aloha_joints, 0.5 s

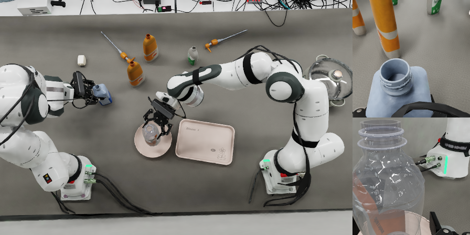R joints 17 47 47 -110 54 136 -131, 150 135 133, -70 59 -40, 63 77 3, 89. L joints -57 8 62 -155 -85 124 153, 398 404 91, 19 -75 -64, -97 -25 -1, 67. Camera -150 16 1301, 31 -1 -95, -3 -100 0
[-0.997, 0.143, 1.078, -2.703, -1.489, 2.164, 2.678, 0.76, 0.302, 0.820, 0.824, -1.911, 0.936, 2.377, -2.285, 1.00]

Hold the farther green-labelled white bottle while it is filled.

[-1.012, -0.169, 1.104, -2.751, -1.233, 2.398, 2.470, 0.30, 0.136, 0.702, 0.817, -1.967, 0.888, 2.234, -2.256, 1.00]
